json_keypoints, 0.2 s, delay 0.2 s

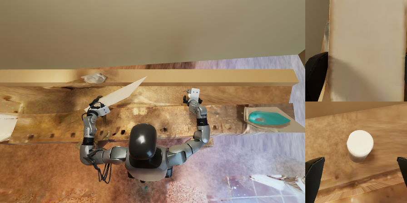R 385 -270 59, 67 -11 -73, -17 -99 0, 80. L 312 321 85, 82 -8 -57, -56 -31 -76, 74. Camera -40 -36 1045, 37 2 -93, 4 -100 -1
{"right": {"points": [304.7, -256.7, 146.9, 393.7, -220.9, 59.1, 376.7, -319.8, 58.9]}, "left": {"points": [213.7, 330.6, 153.0, 285.4, 306.1, 48.8, 338.3, 335.6, 120.7]}}

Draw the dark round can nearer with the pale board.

{"right": {"points": [304.8, -256.7, 147.0, 394.0, -220.3, 59.2, 376.7, -320.6, 59.0]}, "left": {"points": [224.7, 283.6, 155.6, 280.8, 243.0, 50.7, 334.6, 265.7, 97.3]}}
